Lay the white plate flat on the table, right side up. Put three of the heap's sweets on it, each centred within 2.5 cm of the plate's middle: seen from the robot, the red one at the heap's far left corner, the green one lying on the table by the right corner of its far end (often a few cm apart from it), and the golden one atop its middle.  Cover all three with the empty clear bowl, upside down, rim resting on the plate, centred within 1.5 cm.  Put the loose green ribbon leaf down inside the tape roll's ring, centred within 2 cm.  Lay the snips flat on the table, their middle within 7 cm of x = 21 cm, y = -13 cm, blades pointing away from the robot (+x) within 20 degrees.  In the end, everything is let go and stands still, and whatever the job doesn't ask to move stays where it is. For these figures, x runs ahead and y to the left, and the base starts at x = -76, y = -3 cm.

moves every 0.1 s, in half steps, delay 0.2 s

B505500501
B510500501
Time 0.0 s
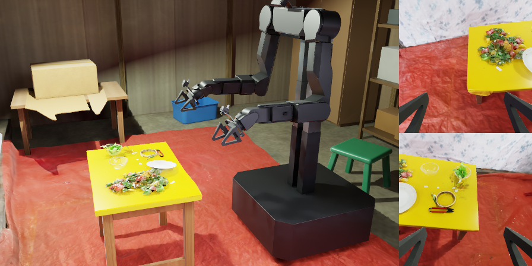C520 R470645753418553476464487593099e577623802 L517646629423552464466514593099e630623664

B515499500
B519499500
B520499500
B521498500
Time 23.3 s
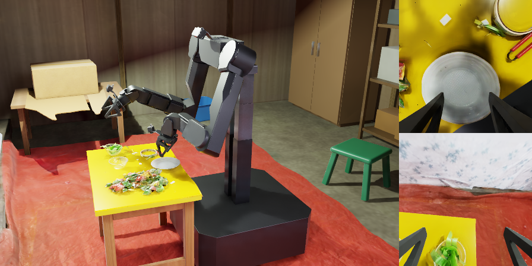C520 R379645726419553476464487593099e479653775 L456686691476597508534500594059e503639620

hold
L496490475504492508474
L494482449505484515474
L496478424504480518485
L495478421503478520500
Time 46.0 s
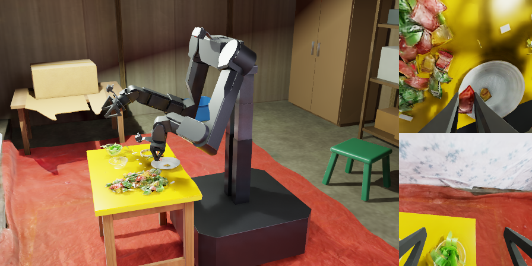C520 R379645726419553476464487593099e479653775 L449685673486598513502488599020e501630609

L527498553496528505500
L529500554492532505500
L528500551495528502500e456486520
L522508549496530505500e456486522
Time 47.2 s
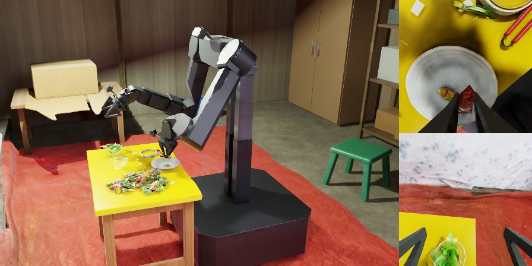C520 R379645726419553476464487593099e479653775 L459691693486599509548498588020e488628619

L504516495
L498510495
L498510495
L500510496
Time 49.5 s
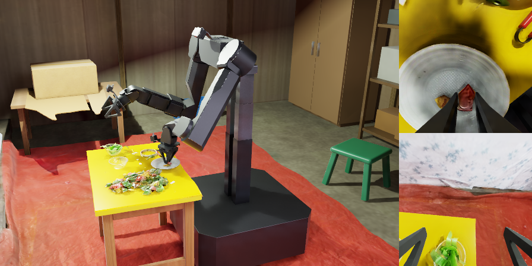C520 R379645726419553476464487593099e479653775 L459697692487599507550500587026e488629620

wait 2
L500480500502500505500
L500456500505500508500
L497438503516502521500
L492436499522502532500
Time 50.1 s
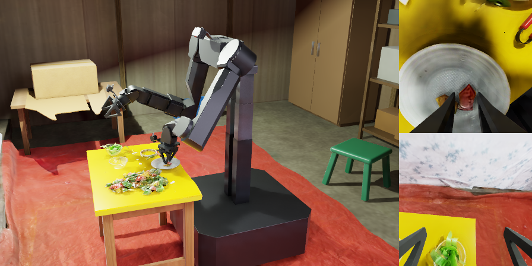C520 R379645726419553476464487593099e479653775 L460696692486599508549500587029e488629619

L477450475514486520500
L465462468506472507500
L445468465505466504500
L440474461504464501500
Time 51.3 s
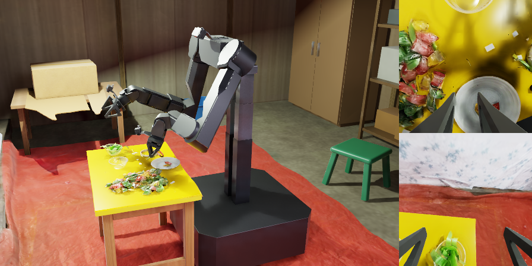C520 R379645726419553476464487593099e479653775 L442682677471596504507497600029e492628613

L441484459500466500500
L448484468499476502500
L447482465499476504500
L446486456500468500500
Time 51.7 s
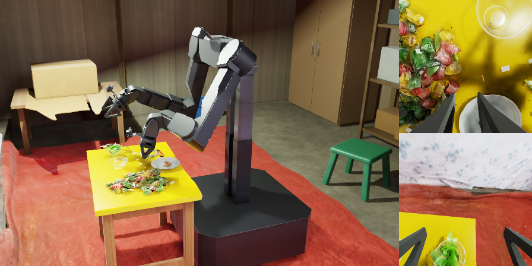C520 R379645726419553476464487593099e479653775 L434681670472596499488498599029e490627615

L452486467500476500500
L448482463499474502500
L443484457500466500500
L451486467499476502500
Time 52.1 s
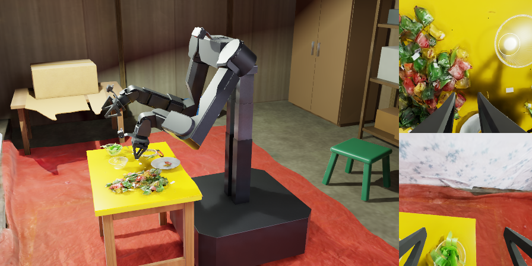C520 R379645726419553476464487593099e479653775 L426679664473596494472498596029e487626616

L449482464499476502500
L446484456499466497500
L453486465498476499500
L447480465499476502500
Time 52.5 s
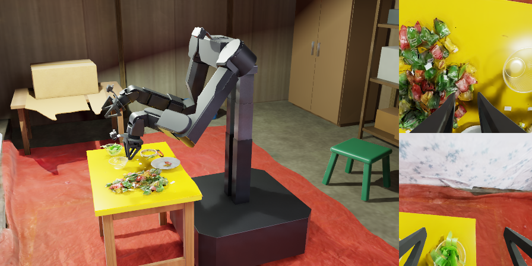C520 R379645726419553476464487593099e479653775 L419678658476597489454499589029e483624619

L448486455500466500500
L458490465500474500500
L455488466499474502500
L453498459500466500500
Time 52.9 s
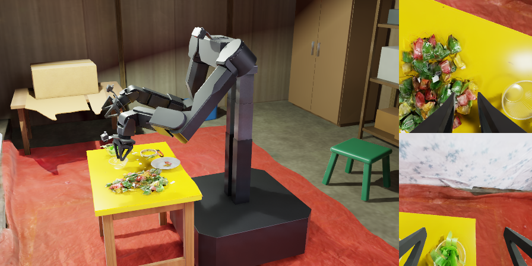C520 R379645726419553476465487593099e479653775 L410676652480597484439500579029e478622623

L456518464501474498500
L466528470500488500500
L484536475501492498500
L492532480501492496500
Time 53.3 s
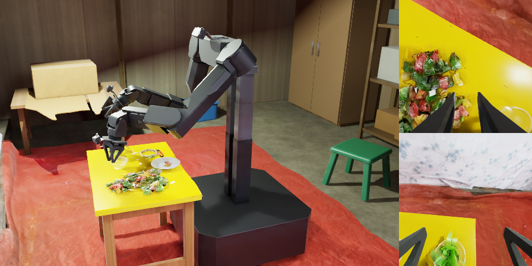C520 R379645726419553476465487593099e479653775 L402677646481596481428500570029e474621628

L495528490503496497500
L496522494
L498520495
L499520497
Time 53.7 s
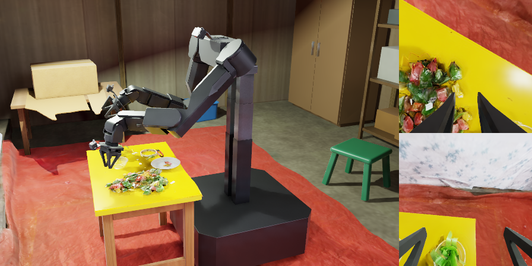C520 R379645726419553476465487593099e479653775 L400682643482596480427500568029e473622630

L497518497
L499518497
L500518496
L499512497
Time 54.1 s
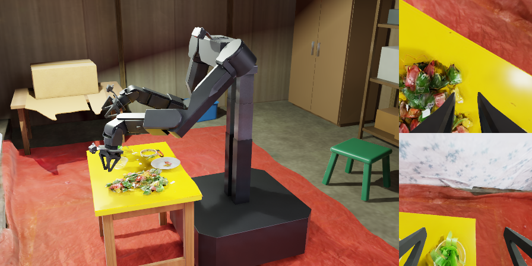C520 R379645726419553476465487593099e479653775 L399685642482596481427500568029e474623632

L500506500
hold
hold
hold
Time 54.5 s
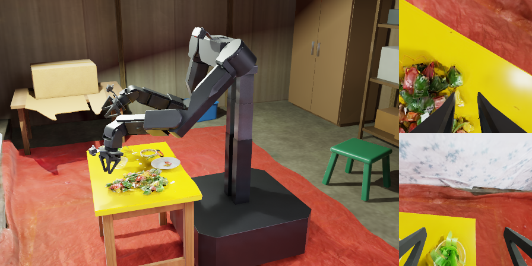C520 R379645726419553476465487593099e479653775 L399687642483597481427501568029e474623632

hold
hold
hold
hold
L494518493500488500534
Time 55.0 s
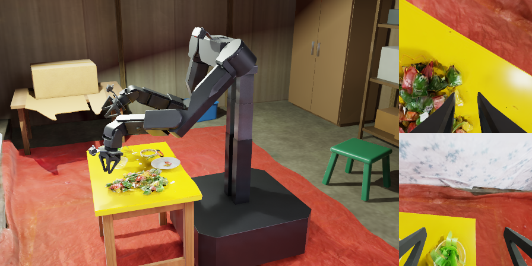C520 R379645726419553476465487593099e479653775 L399687642483597481426500567029e473623633

L489532489500476500534
L492538493503472497522
L493530489501476496500
L492516482501482498500
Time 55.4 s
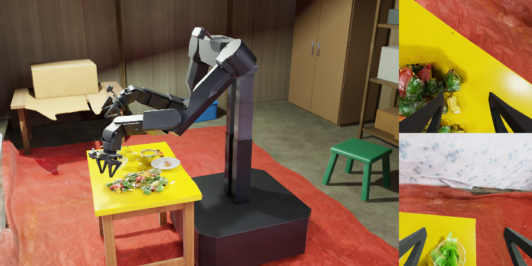C520 R379645726419553476465487593099e479653775 L398691642484596479420499560060e472624637

L494504487501490498500
L496500492
L493498495
L491496497
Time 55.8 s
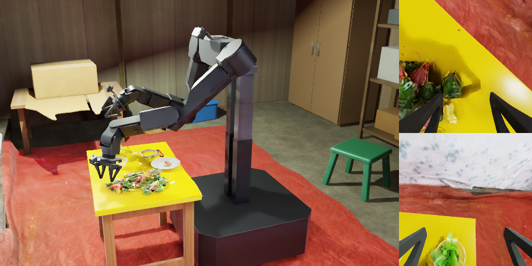C520 R379645726419553476465487593099e479653775 L398695640488597479414500551061e469622642

L489498494
L489504494
L492504493
L495500496
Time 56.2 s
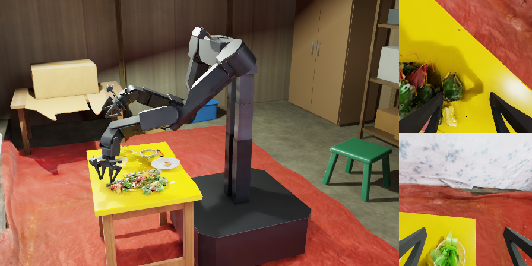C520 R379645726419553476465487593099e479653775 L397696640488597479414500551061e469622643

L493496495
L491494495
L493494495
L492500493
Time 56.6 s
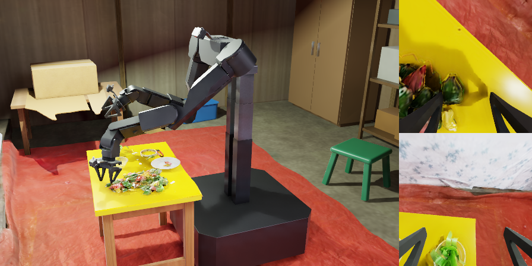C520 R379645726419553476465487593099e479653775 L397698640488597479414501551061e468621643

L490506492e488484498
L494508493e488484498
L498506493
L506506496
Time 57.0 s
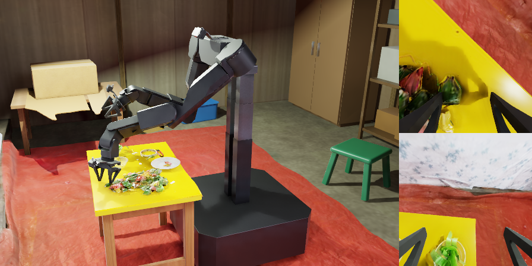C520 R379645726419553476464487593099e479653775 L396698639487597480413499550062e467620643

hold
hold
L499502497497502501495
L499502497497502501495
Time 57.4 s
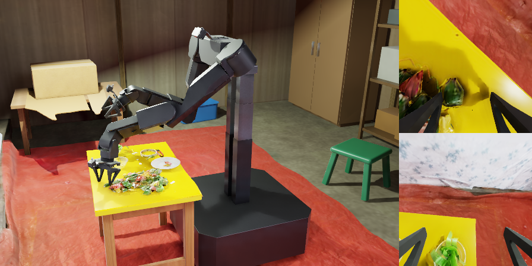C520 R379645726419553476464487593099e479653775 L396698639487597479414499550063e466619643

L501504498500502500492
L499502497499500502492
L496502499499500502492
L497502503500502500492
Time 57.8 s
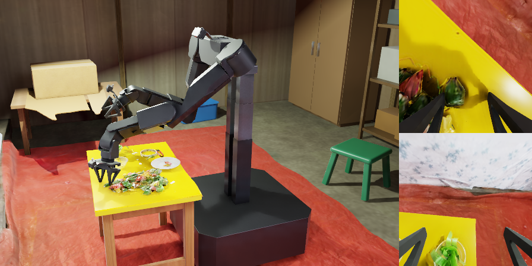C520 R379645726419553476464487593099e479653775 L396699639488597479414500551054e466619644

L499502497500500500492
L499500497500500500492
L499502497500500500492
L500502496500500500492
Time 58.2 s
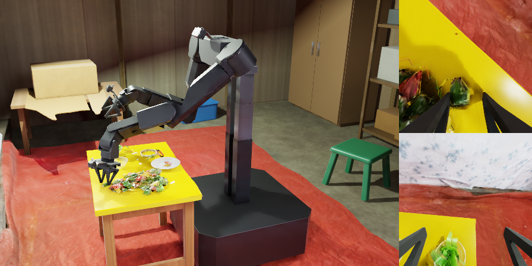C520 R379645726419553476464487593099e479653775 L396699639487597479414500551041e466619644

L501502496500498500492
L501502496498498499492
L500502500500500500495
L503504499
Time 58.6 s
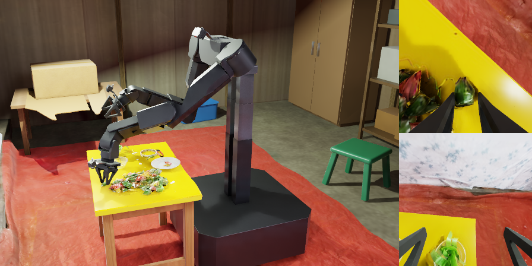C520 R379645726419553476464487593099e479653775 L396699639487597479414499551028e466619644

hold
hold
hold
L497502501500500500516
L497502501500500500516
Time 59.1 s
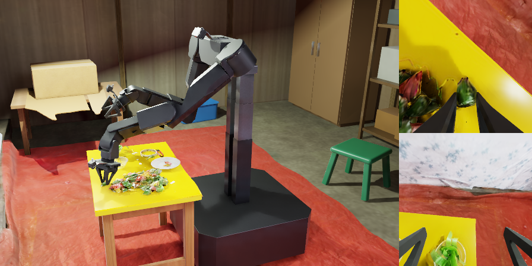C520 R379645726419553476464487593099e479653775 L396699639487597479414500551025e466619644

L503504499500498500510
L502504501
hold
hold
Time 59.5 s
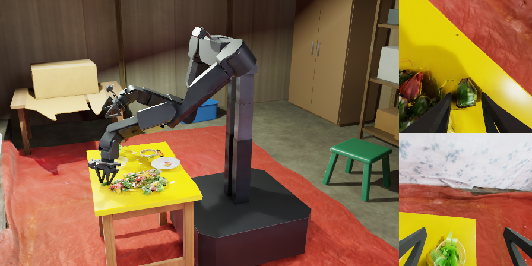C520 R379645726419553476464487593099e479653775 L396699638487597478414500551039e466619644

L504482506
L507460511
L487462512497506507500
L487482500497506507500
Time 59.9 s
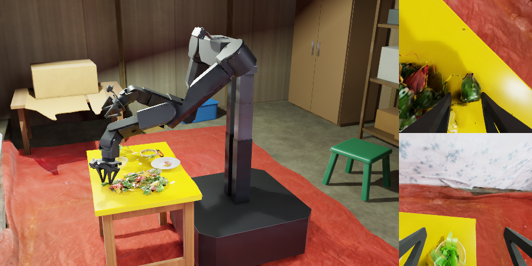C520 R379645726419553476464487593099e479653775 L398697640490597479413502549039e467619643

L497496497
L498500495
L500500496
L500502496
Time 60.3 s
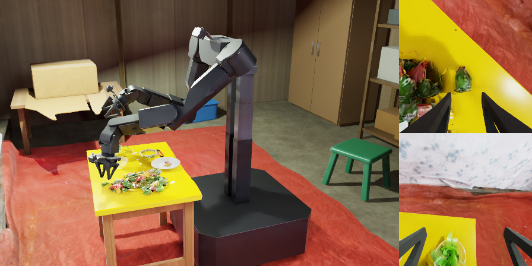C520 R379645726419553476464487593099e479653775 L396693641487597480414499551039e468621642

L500502496
L501502496
hold
hold
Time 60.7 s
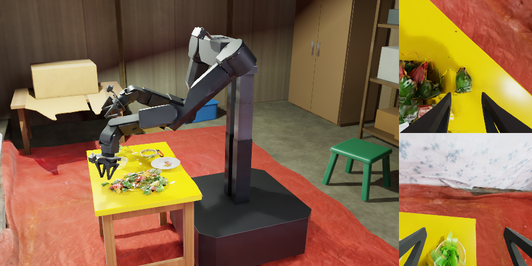C520 R379645726419553476464487593099e479653775 L396693641487597479414499551039e468621641

hold
hold
L496508492500514500500
L492514486500526500500
L500512478496516499500
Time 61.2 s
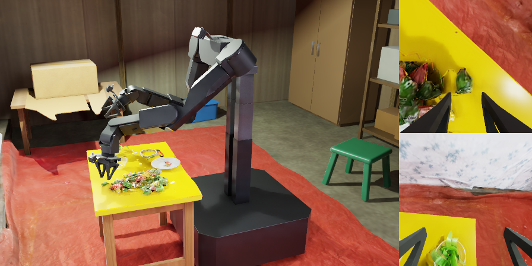C520 R379645726419553476464487593099e479653775 L396693641486597480415499553039e468621641

L505510487
L502508501
L501508503
L502508501
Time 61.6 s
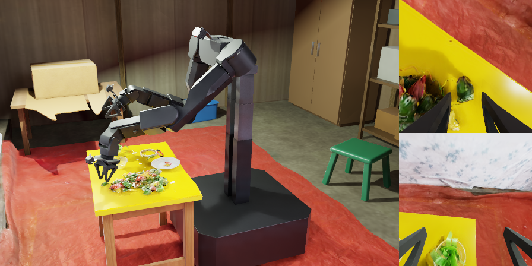C520 R379645726419553476464487593099e479653775 L395695638484597480421499561039e469621638

L503514497
L504520495
L506520496
L503514503
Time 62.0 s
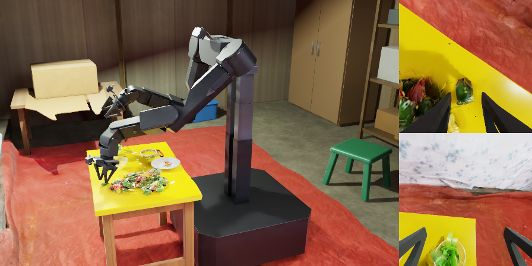C520 R379645726419553476464487593099e479653775 L395695637483596479422500562039e469621638

L501508509
L501506509
L499506508
L498512506
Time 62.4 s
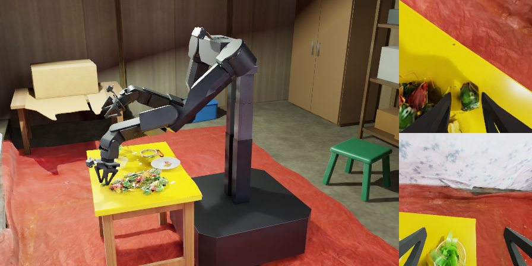C520 R379645726419553476464487593099e479653775 L396697636484596478421501562039e469621639

L498516506
L500512504
L500508504
L503508503
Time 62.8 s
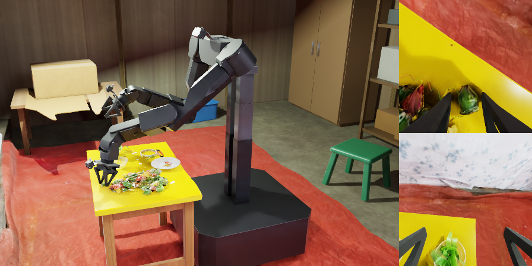C520 R379645726419553476464487593099e479653775 L395699636483596478422500562039e468620640

L505508504
L505508504
L504508506
L505508504
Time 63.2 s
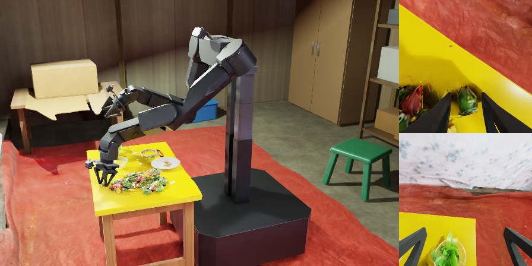C520 R379645726419553476464487593099e479653775 L395699636484596479421500562039e468620640

L503504503
L501504503
L499504502
L501504503
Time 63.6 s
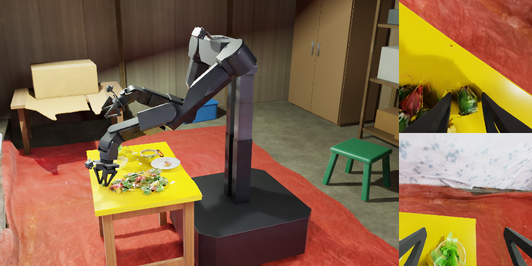C520 R379645726419553476464487593099e479653775 L395699636484596479421500561039e467619641

L501504503
L501504503
L501504503502500501495
L501504503502500501495
L501504503500500500492
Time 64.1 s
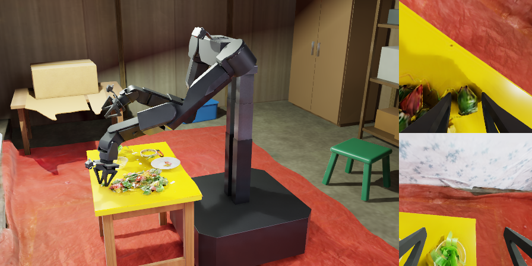C520 R379645726419553476464487593099e479653775 L395699636484597479420500561039e467619641

L501504503500502500492
L501504503500502500492
L500504500500502500492
L502504501500500500492
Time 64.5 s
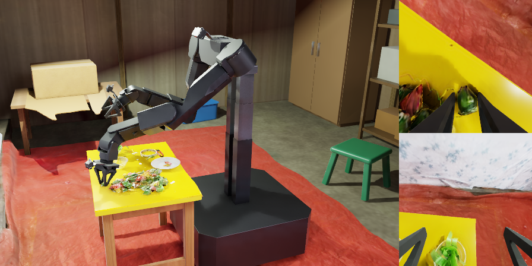C520 R379645726419553476464487593099e479653775 L395699636484597479420500560029e467619641

L502504501500500500492
L502504501500502500492
L503504499500500500495
L502504501500500500495
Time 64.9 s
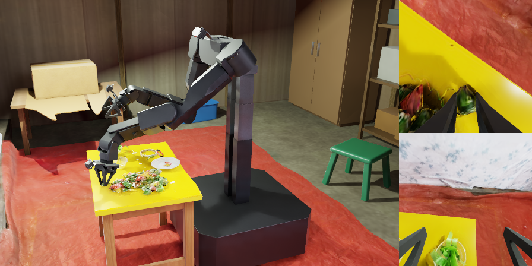C520 R379645726419553476464487593099e479653775 L395699636485597479420500560024e467619641

L502478501500502500506
L502452501
L490412498497514507500
L486386493498520510500
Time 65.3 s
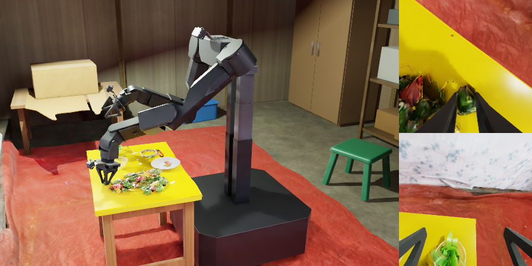C520 R379645726419553476464487593099e479653775 L397698639488598482420501560024e468620639

L501410513499522515500
L520442537497522514500
L535468554500522511500
L548490554502518507500
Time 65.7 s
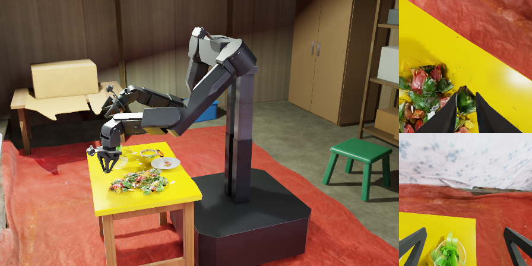C520 R379645726419553476464487593099e479653775 L399683640484598484425498566024e473621629

L549492546500514506500
L548492548500516506500
L527492531500512506500e525524496
L530494528498512506500e527526497
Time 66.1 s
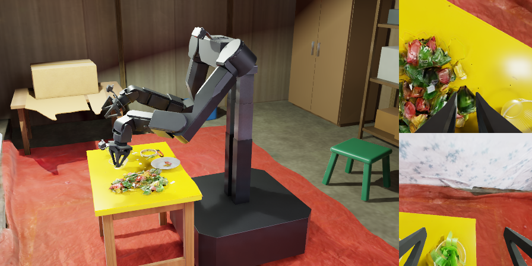C520 R379645726419553476464487593099e479653775 L410682650481597488432495573024e480626625

L542498537502510505500
L552496549502514507500
L533496527500510504500
L530494528500510504500
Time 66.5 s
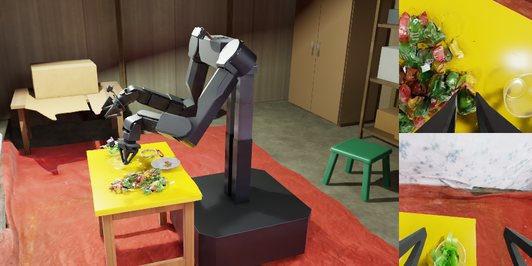C520 R379645726419553476464487593099e479653775 L418683658478597490437494577024e485630625

L541494533499510504500
L553498546500514504500
L558502551502516505500e533532508
L555500548502514507500e535530509
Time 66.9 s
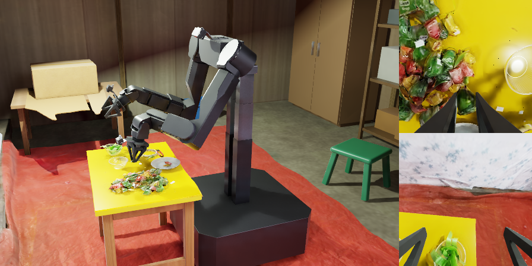C520 R379645726419553476464487593099e479653775 L426683665477597493441492581024e489633625

L560502552503514503500
L534496530501510503500
L531494526500510504500
L542498531500510506500
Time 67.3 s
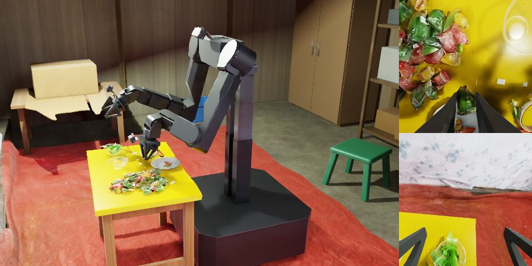C520 R379645726419553476464487593099e479653775 L437685675476597497448490585024e494639628

L559502548500514504500e529526513
L540500530501510503500
L535508532504510501500
L537510537502512505500
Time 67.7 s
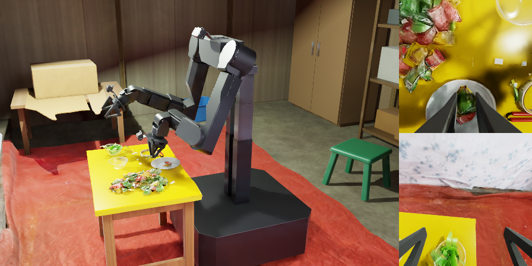C520 R379645726419553476464487593099e479653775 L445685681474597498453489588024e498642629

L548514543503514503500
L534510530501510503500
L507512511500506504500e537524514
L494518504500506504500e546526515
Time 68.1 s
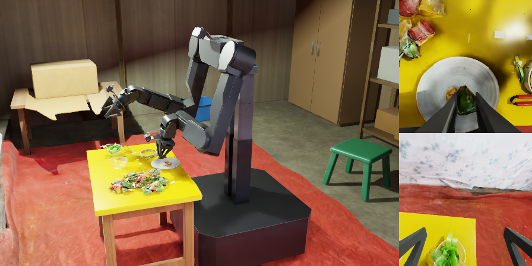C520 R379645726419553476464487593099e479653775 L453689687474597501459488590024e504646632

L506532500
L498530493500498500500
L492522493
L496512494
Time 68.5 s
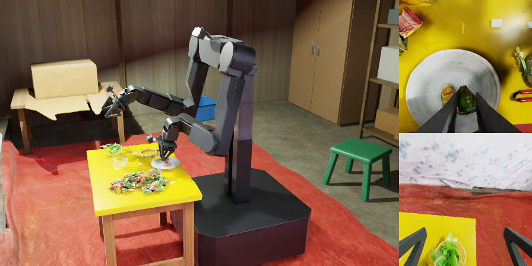C520 R379645726419553476464487593099e479653775 L454692689472596503464486592024e511650635

L499508497
L494502498e509508510
L494504498e511510511
L496506499
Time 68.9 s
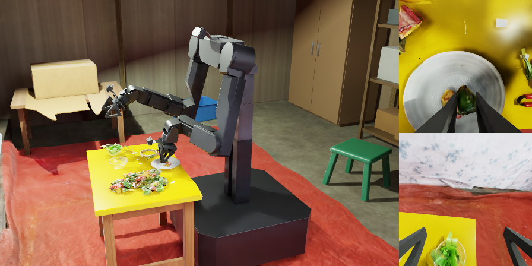C520 R379645726419553476464487593099e479653775 L454694689472596504463486592024e514651635

L493506495
L491504495
L493510495
L494514498
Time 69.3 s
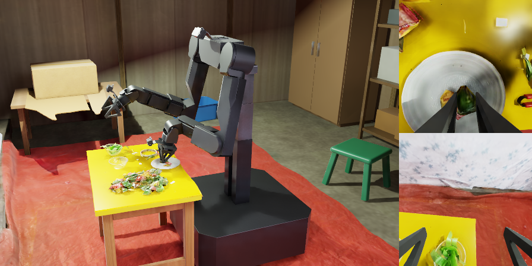C520 R379645726419553476464487593099e479653775 L454695689472596504463486592024e516652637

L499518497
L497514497e513508511
L497510497e509506510
L495504496
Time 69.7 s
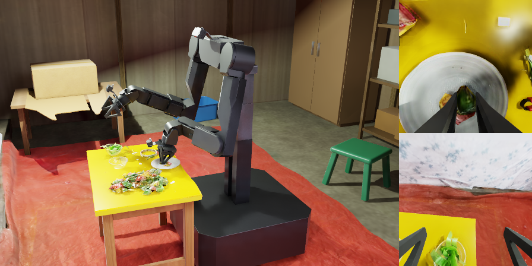C520 R379645726419553476464487593099e479653775 L454697689472596504463485592024e517652637

L495504496
L495504496
L495504496
L495504496
L495504496
L498504495
L496502494
L494498493
L491500495
L489500494
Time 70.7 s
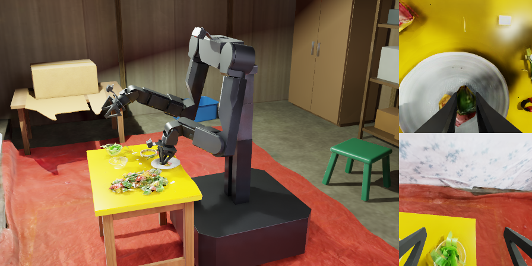C520 R379645726419553476464487593099e479653775 L454697689472596504463485592024e518653638

L491502496
L493504497
L494502498
hold
